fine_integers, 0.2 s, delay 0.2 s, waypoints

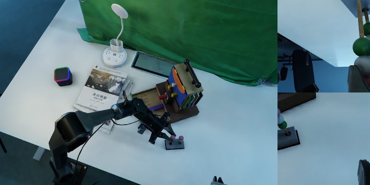R 165 -280 162, 80 8 -60, 10 -100 0, 12. L 272 -73 127, -13 -80 -58, 98 -17 2, 20. Camera 31 -19 1020, 39 15 -91, 35 -94 0
16531,-28044,16227,-27703,-1368,-13851,1157,27234,-7267,12719,18180,15113,-9154,2005

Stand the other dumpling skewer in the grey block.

16522,-27946,16255,-27610,-1210,-13860,1134,27307,-7548,12591,18153,15062,-9158,1278
